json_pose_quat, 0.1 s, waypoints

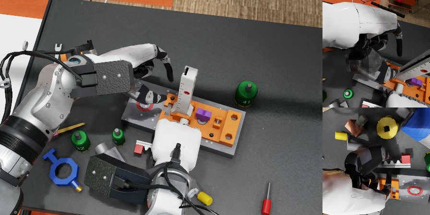R 326 10 39, 11 24 -96, 99 -10 9, 12, tips 10 89 181, 0 117 180, -11 82 116, -28 85 117, -46 87 119. L 413 3 126, -13 -69 -72, -99 17 1, 32, tips 6 -79 184, -4 -128 181, -16 -84 118, -33 -83 117, -51 -87 118. Camera 93 -33 765, 40 6 -91, 14 -99 0
{"right": {"position": [0.326, 0.010, 0.039], "rotation": [0.051, -0.732, -0.668, -0.124], "gripper": 0.012, "thumb": [0.010, 0.089, 0.181], "index": [0.000, 0.117, 0.180], "middle": [-0.011, 0.082, 0.116], "ring": [-0.028, 0.085, 0.117], "little": [-0.046, 0.087, 0.119]}, "left": {"position": [0.413, 0.003, 0.126], "rotation": [0.292, 0.601, -0.705, 0.238], "gripper": 0.032, "thumb": [0.006, -0.079, 0.184], "index": [-0.004, -0.128, 0.181], "middle": [-0.016, -0.084, 0.118], "ring": [-0.033, -0.083, 0.117], "little": [-0.051, -0.087, 0.118]}}

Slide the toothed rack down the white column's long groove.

{"right": {"position": [0.324, 0.006, 0.075], "rotation": [0.026, -0.698, -0.692, -0.184], "gripper": 0.000}, "left": {"position": [0.412, 0.004, 0.125], "rotation": [0.292, 0.603, -0.704, 0.235], "gripper": 0.038, "thumb": [0.006, -0.080, 0.184]}}
